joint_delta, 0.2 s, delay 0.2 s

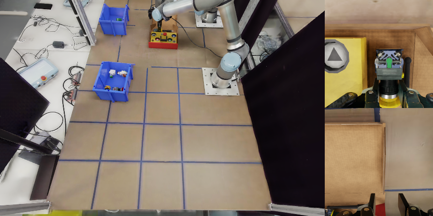R joints 40 -108 136 -95 -70 38, 304 -388 124, 1 51 -86, -100 3 0, 35. L joints -127 -127 -86 -57 90 -36, 464 -149 34, 0 0 -100, -3 -100 0, 29. Camera 465 1133 1020, -3 -46 -89, -100 -1 3

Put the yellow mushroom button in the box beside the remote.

R500500500500500500501 L500497496507500500515
